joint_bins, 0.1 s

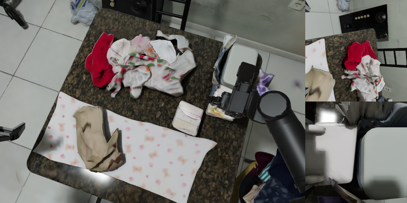R joints -70 -30 78 -65 -133 50 -62, 538 -163 79, 18 0 -98, -3 -100 0, 82. L joints 51 25 66 -138 37 48 -45, 260 475 223, 77 -23 -60, -27 -96 2, 107. Camera 219 14 959, 27 9 -96, 32 -95 0

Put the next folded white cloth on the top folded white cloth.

128 128 128 128 128 128 128 171 128 128 128 128 128 128 128 255
